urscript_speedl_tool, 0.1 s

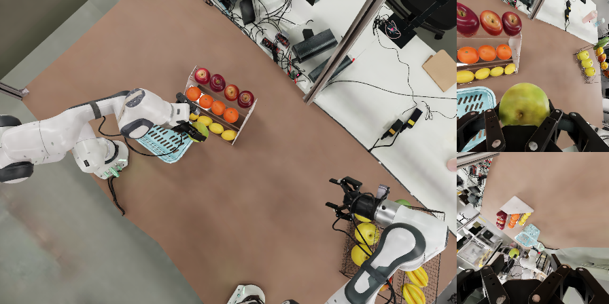R 362 1031 -35, -69 64 33, -4 43 -90, 89. L -122 1147 199, 49 86 -17, 62 -48 -63, 80. Camera 1563, 0 99 11, 100 0 0

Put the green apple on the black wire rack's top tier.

speedl(in_tool([-0.026, -0.044, 0.043, 0.17, -0.15, 0.12]), a=5) # right
rq_move(0) # right
speedl(in_tool([0.062, 0.116, 0.025, -0.34, 0.11, 0.03]), a=5) # left
rq_move(139) # left
